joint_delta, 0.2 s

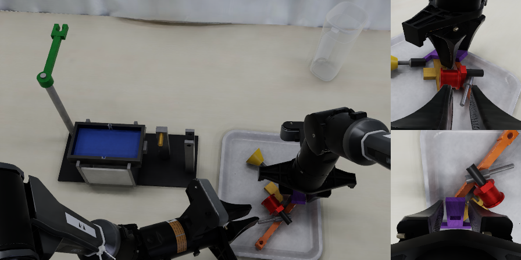R joints 2 106 -52 0 43 18, 274 -212 34, -5 -1 -100, 1 100 -1, 36. L joints -64 120 -40 -3 -53 -5, 209 -114 75, 43 -82 -39, -86 -50 10, 16. Camera -15 -45 743, 50 4 -86, 8 -100 0

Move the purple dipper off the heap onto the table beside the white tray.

R500500513502482500501 L500500500500500500499
